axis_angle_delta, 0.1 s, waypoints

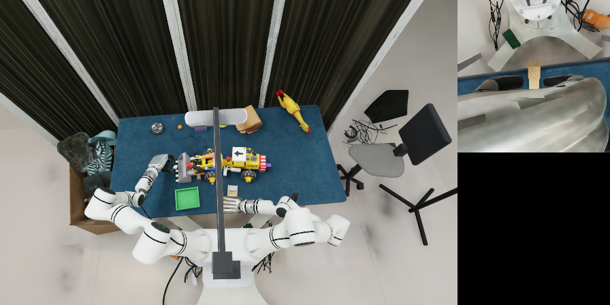R 191 -19 66, -1 0 -100, 12 99 -1, 26, tips -6 90 122, -20 114 148, -18 82 83, -33 77 73, -53 77 67. L 436 258 62, 2 -64 -76, 100 2 2, 17, tips -5 96 132, 14 111 157, 19 77 104, 39 77 99, 54 76 80. Camera -154 7 1356, 45 -3 -89, -6 -100 0

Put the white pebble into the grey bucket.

right position: 0.0 0.0 0.0; rotation: 0.90 -0.40 -0.15 0.3; gripper: 3.2; thumb: 0.0 0.1 -0.1; index: 0.0 -0.1 0.0
left position: 0.2 -0.5 -0.8; rotation: -0.58 0.30 0.76 0.9; gripper: 0.0; thumb: 0.0 0.0 0.0; index: 0.0 0.0 0.0; ring: 0.0 0.0 0.0
